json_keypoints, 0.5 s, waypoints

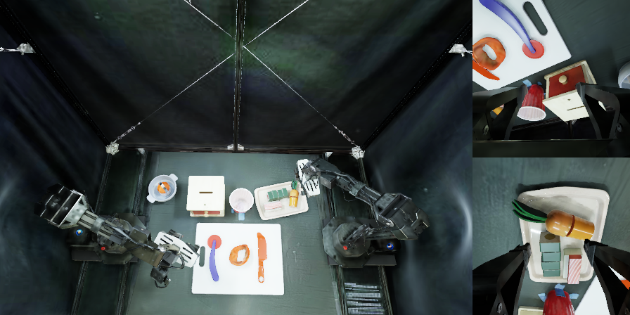R 211 -276 107, 1 3 -100, -97 -22 -2, 59. L -39 160 200, 31 -20 -93, 50 87 -2, 59. Camera -207 5 1233, 44 -1 -90, 1 -100 1
{"right": {"points": [208.8, -279.5, 227.2, 249.0, -267.0, 108.1, 172.1, -284.6, 106.5]}, "left": {"points": [-76.2, 184.3, 311.1, -19.6, 194.3, 198.6, -59.0, 125.7, 200.5]}}

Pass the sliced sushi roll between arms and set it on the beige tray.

{"right": {"points": [203.1, -305.9, 227.2, 241.7, -295.3, 107.3, 163.9, -313.2, 107.2]}, "left": {"points": [-77.1, 184.3, 306.3, -19.6, 196.8, 194.4, -59.3, 127.6, 194.7]}}
